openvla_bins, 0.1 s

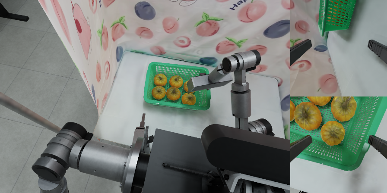R 263 -30 832, -1 23 97, 98 -18 5, 92. L 2 128 832, 12 -69 71, 16 72 67, 92. Camera 890, 0 -44 -90

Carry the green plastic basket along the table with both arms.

128 128 128 128 128 128 255 140 113 131 139 116 135 255
